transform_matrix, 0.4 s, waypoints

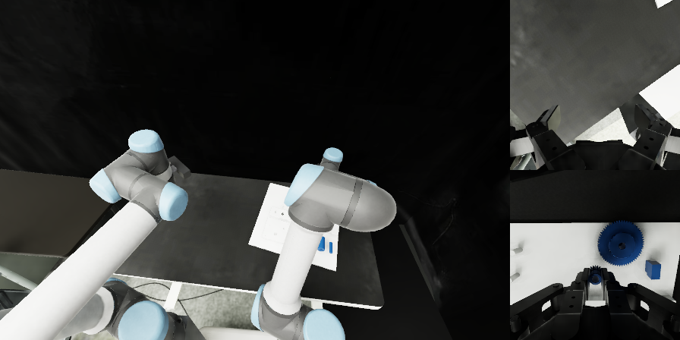R 595 -361 57, -1 1 -100, -27 -96 0, 14. L 335 247 307, 3 0 -100, -68 -74 -2, 85. Camera -127 -43 964, 70 1 -71, 3 -100 3
right matrix: 0.963 -0.268 -0.008 0.595 -0.268 -0.963 0.006 -0.361 -0.009 -0.004 -1.000 0.057; gripper: 0.014
left matrix: 0.736 -0.676 0.026 0.335 -0.676 -0.737 0.003 0.247 0.017 -0.020 -1.000 0.307; gripper: 0.085

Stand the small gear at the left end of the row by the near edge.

right matrix: 0.963 -0.269 0.000 0.597 -0.269 -0.963 0.003 -0.362 -0.001 -0.003 -1.000 0.077; gripper: 0.000
left matrix: 0.736 -0.676 0.026 0.335 -0.676 -0.736 0.003 0.247 0.017 -0.020 -1.000 0.307
